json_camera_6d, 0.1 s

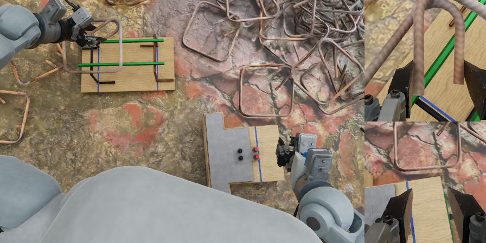R 280 50 914, 3 -41 91, 100 5 -1, 33. L -257 -272 1061, 45 -17 88, 60 79 -16, 44. Camera 1174, 0 -18 -98
{"right": {"position": [0.280, 0.050, 0.914], "rotation": [0.040, -0.910, -0.414, 0.999, 0.049, -0.012], "gripper": 0.033}, "left": {"position": [-0.257, -0.272, 1.061], "rotation": [0.664, -0.594, -0.454, 0.597, 0.787, -0.158], "gripper": 0.044}}

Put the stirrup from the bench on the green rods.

{"right": {"position": [0.280, 0.050, 0.914], "rotation": [0.039, -0.910, -0.414, 0.999, 0.049, -0.012], "gripper": 0.035}, "left": {"position": [-0.196, -0.270, 1.066], "rotation": [0.747, -0.447, -0.493, 0.424, 0.890, -0.166], "gripper": 0.000}}
